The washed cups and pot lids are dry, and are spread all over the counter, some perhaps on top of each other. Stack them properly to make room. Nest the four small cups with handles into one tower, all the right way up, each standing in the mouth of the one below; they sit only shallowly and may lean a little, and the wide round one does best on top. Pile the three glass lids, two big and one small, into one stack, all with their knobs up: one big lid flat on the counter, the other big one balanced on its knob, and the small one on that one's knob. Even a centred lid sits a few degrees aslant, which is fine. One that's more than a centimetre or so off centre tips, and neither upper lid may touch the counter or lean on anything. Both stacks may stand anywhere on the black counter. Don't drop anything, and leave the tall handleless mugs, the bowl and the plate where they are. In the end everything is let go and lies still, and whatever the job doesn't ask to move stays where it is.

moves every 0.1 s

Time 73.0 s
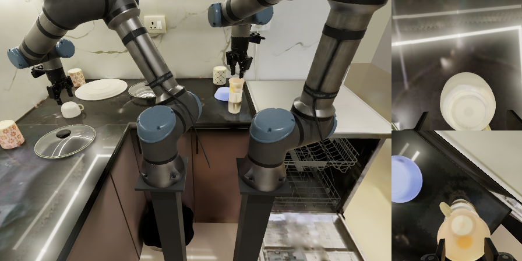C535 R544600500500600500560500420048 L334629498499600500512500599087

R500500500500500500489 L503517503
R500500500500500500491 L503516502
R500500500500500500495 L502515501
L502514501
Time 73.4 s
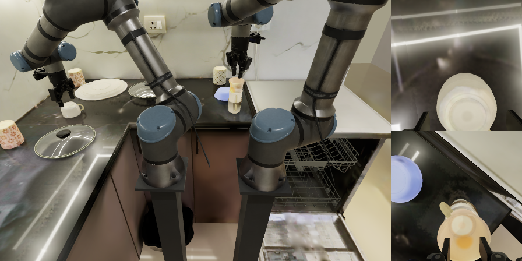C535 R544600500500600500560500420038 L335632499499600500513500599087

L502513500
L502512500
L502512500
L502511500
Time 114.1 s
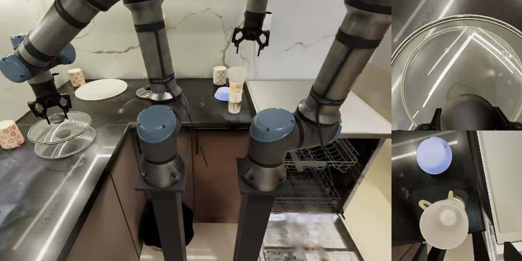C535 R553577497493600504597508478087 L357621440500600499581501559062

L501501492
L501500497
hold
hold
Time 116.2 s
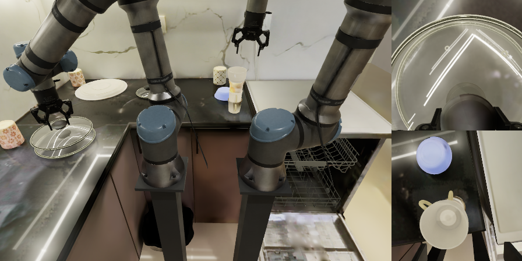C535 R553577497493600504597508478087 L357628440500600499580501560062

L500507500
L500506500
L500506500
L501506500
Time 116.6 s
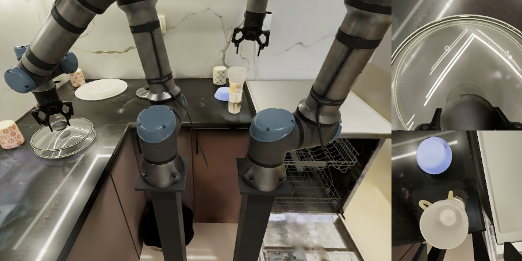C535 R553577497493600504597508478087 L357629440500600499580501560062

L501506500
L501506500
L500506500
L500505500
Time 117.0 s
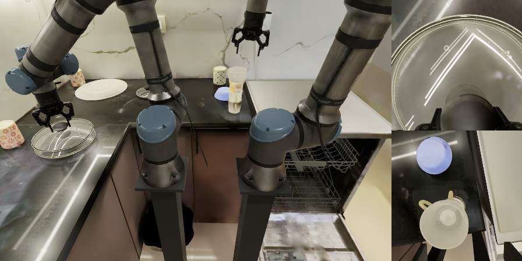C535 R553577497493600504597508478087 L357630440500600499580501560062

L500505500
L500505500
L500505500
L500506500
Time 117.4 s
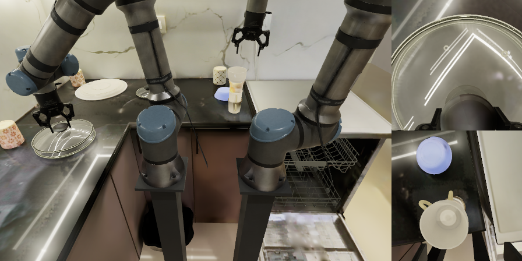C535 R553577497493600504597508478087 L357631440500600499580501560062

L500505500
L500504500
L500503500
L500502500
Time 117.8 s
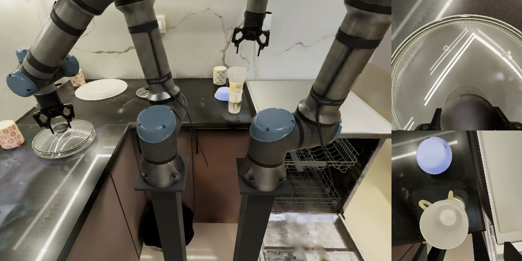C535 R553577497493600504597508478087 L357632440500600499580501560062

hold
hold
L500500500500500500525
L500500500500500500525
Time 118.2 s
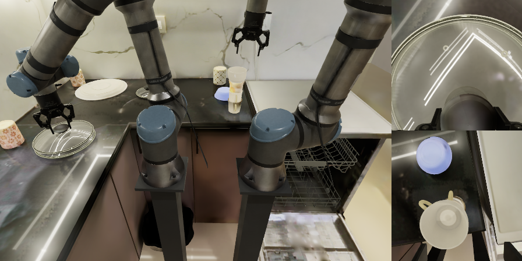C535 R553577497493600504597508478087 L357632440501600499580500560062

L500499500500500500525
L500499500500500500525
L500499500500500500525
L500499500500500500510
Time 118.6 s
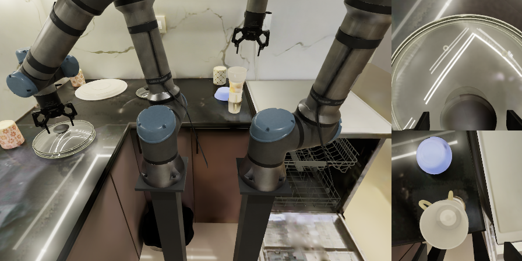C535 R553577497493600504597508478087 L357632440501600499580500560087

L500493500
L500487500
L500481500
L500478500
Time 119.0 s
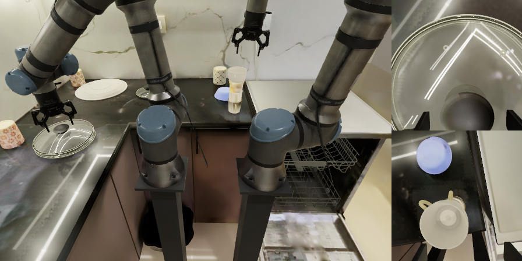C535 R553577497493600504597508478087 L357630440501600499580500560087

L500476500
L500475500
L499475500
L499477500
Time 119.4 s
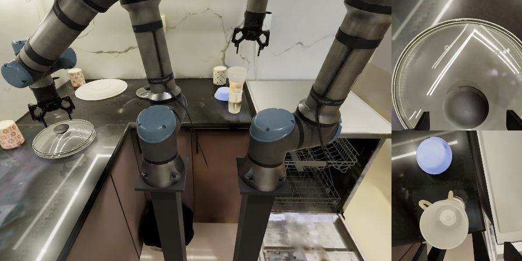C535 R553577497493600504597508478087 L357624440501600499580500560087

L499483500
L500489500
L500494500
L500497500
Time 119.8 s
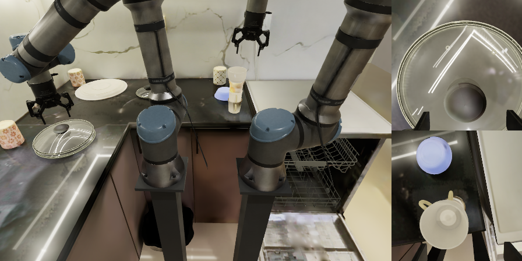C535 R553577497493600504597508478087 L357621440501600499580500560087

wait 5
L499500506500501500500
L499500524500505500500
L501500550500512500500
L506501583500520500500
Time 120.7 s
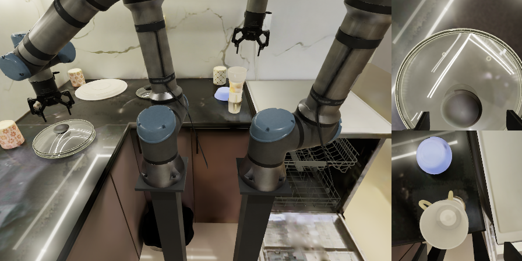C535 R553577497493600504597508478087 L357620445500600499582500557087

L515503616500528500500
L515503600500524500500
L528505622500529500500
L546507641500534499500
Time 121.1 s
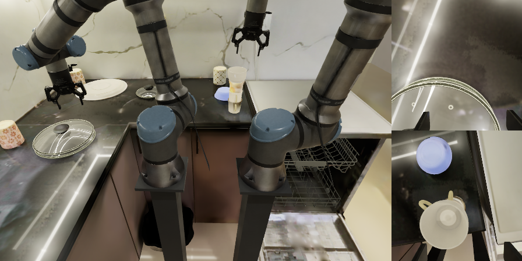C535 R553577497493600504597508478087 L360621471500600499593501538087

L541507617500528499500
L562510636500533499500
L550508601500524500500
L573511620500529500500
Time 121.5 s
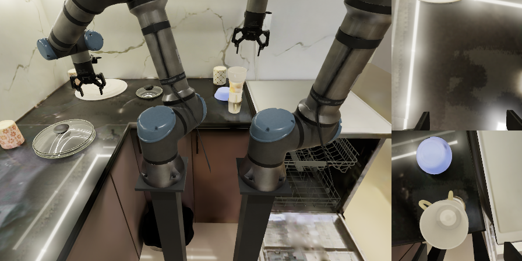C535 R553577497493600504597508478087 L371622501500600499599500513087

L559509590500522500500
L583513608500527500500
L566511581500521500500
L589514595500526499500
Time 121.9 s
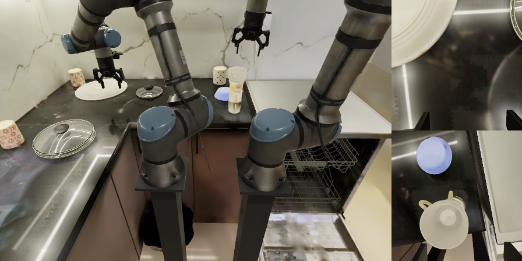C535 R553577497493600504597508478087 L387624525499600499600500493087

L606516599500528499500
L589514579500523499500
L597515576500523499500
L591514564500521500500
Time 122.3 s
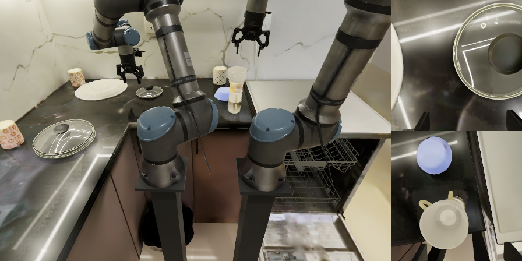C535 R553577497493600504597508478087 L409627546500600500596500473087

L577512551500517500500
L556509535500512500500
L535507521500507500500
L519505510500504500500
